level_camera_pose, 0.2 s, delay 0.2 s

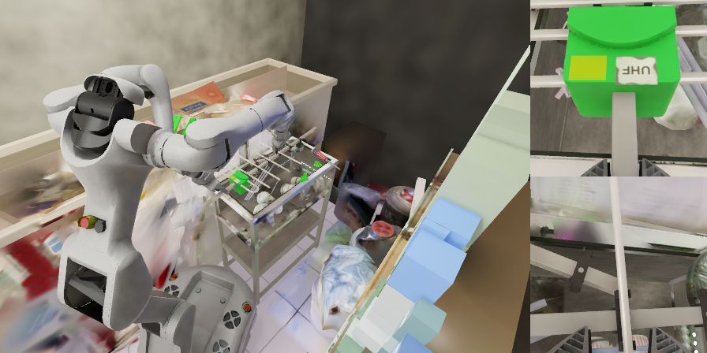R 81 859 1219, 1 87 49, 69 -36 63, 41. L -196 928 953, 37 85 39, 73 -1 -68, 20. Camera 978, 0 66 75, 100 0 0
R520715555501587549569464563041 L451732488537585539573499432020

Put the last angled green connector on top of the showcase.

R528713543509586551591472532049 L451732488537585539573499432007
